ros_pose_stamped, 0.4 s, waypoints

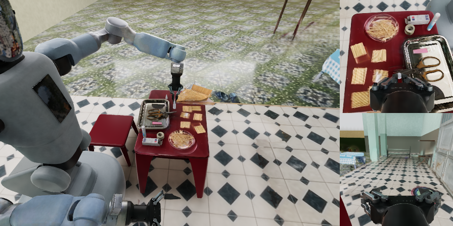R 543 -205 160, 96 15 -26, 16 -99 2, 103. L 471 458 104, -3 -34 -94, -100 8 0, 11. Camera 521 -424 827, -7 73 -68, 100 9 0
right_pose: {position: {x: 0.5434, y: -0.2046, z: 0.1599}, orientation: {x: -0.790, y: -0.069, z: -0.608, w: 0.041}}
right_gripper: {position: 0.1034}
left_pose: {position: {x: 0.4710, y: 0.4581, z: 0.1043}, orientation: {x: 0.667, y: -0.725, z: 0.117, w: 0.129}}
left_gripper: {position: 0.0109}

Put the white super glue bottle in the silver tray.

left_pose: {position: {x: 0.3348, y: 0.3739, z: 0.1003}, orientation: {x: 0.778, y: -0.605, z: 0.134, w: 0.105}}
left_gripper: {position: 0.0000}
